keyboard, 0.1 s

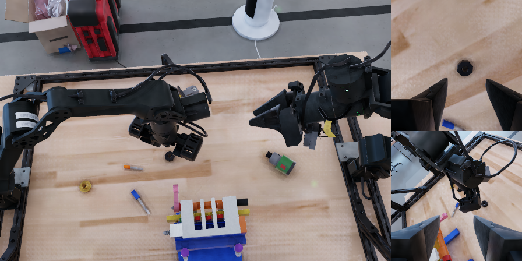R 117 619 330, -90 44 5, 32 56 77, 42. L -81 837 355, -1 100 0, 91 1 -42, 46. Camera 904, -1 90 44, 100 1 0

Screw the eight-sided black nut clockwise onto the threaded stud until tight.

L> f3 s1
